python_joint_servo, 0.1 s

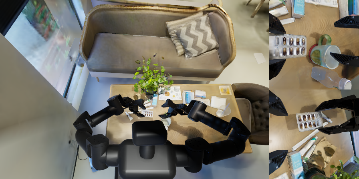R joints -49 -72 72 -123 -48 32 22, 386 -138 147, 20 60 -77, 95 -32 0, 79. L joints -43 40 -64 -107 11 36 -55, 377 -2 115, -9 -64 -77, -99 14 1, 59. Camera -82 37 1398, 47 3 -88, 3 -100 -2
right.servo_j([-0.852, -1.264, 1.262, -2.144, -0.837, 0.567, 0.384])
right.gripper.move(0.079)
left.servo_j([-0.744, 0.700, -1.115, -1.864, 0.199, 0.629, -0.954])
left.gripper.move(0.059)

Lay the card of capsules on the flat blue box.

right.servo_j([-0.895, -1.173, 1.283, -2.165, -0.742, 0.600, 0.481])
right.gripper.move(0.078)
left.servo_j([-0.747, 0.702, -1.110, -1.870, 0.200, 0.626, -0.954])
left.gripper.move(0.048)
